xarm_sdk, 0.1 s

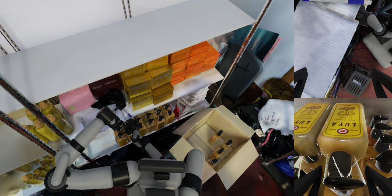R 413 224 224, 75 56 -35, 59 -80 -1, 64. L 277 264 552, 28 1 -96, -61 -77 -19, 89. Camera -130 47 1441, 54 3 -84, 5 -100 0
right.set_servo_cartesian([413.0, 224.2, 223.5, -178.5, -69.6, 35.1])
right.set_gripper_position(600)
left.set_servo_cartesian([277.3, 263.6, 552.1, -169.1, -12.3, -41.0])
left.set_gripper_position(844)

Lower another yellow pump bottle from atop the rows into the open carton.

right.set_servo_cartesian([423.7, 229.0, 228.4, -179.7, -70.3, 36.3])
right.set_gripper_position(593)
left.set_servo_cartesian([277.2, 263.4, 551.8, -169.2, -12.2, -41.0])
